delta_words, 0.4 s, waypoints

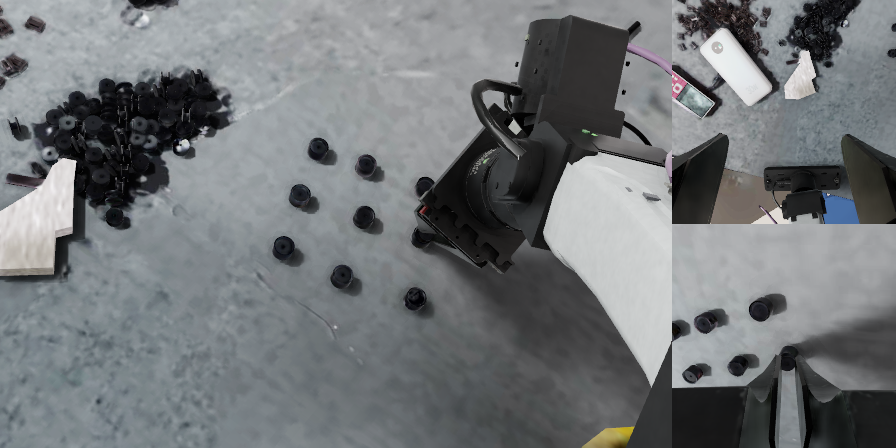R 222 646 320, 5 89 45, 81 22 -54, 11. L -122 373 325, 13 88 45, 96 0 -28, 87. Camera 677, 19 89 43, 98 -21 0

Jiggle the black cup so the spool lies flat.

R left 5 down 5 near 6 tipnear 2 ccw 16 tipright 7 close 7 L right 0
